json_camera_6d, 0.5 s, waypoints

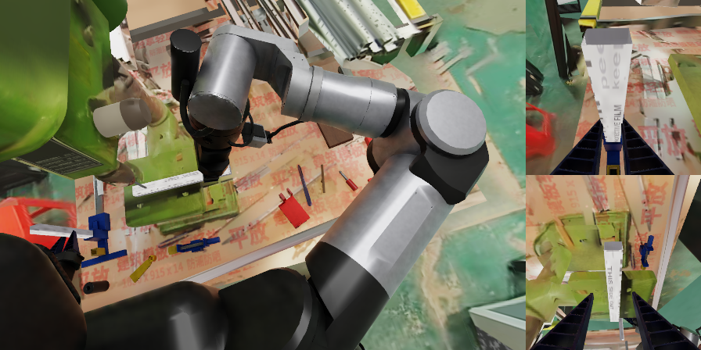R -126 -18 599, -22 36 91, 22 92 -31, 52. L -520 161 744, -19 -70 69, 96 -29 -3, 24. Camera 843, -11 -29 -95
{"right": {"position": [-0.126, -0.018, 0.599], "rotation": [0.951, -0.128, 0.283, 0.218, 0.924, -0.314], "gripper": 0.052}, "left": {"position": [-0.520, 0.161, 0.744], "rotation": [-0.222, -0.651, -0.726, 0.957, -0.287, -0.035], "gripper": 0.024}}

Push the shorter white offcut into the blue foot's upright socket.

{"right": {"position": [-0.126, -0.018, 0.599], "rotation": [0.951, -0.128, 0.282, 0.218, 0.924, -0.315], "gripper": 0.052}, "left": {"position": [-0.517, 0.164, 0.755], "rotation": [-0.222, -0.651, -0.726, 0.958, -0.285, -0.038], "gripper": 0.000}}
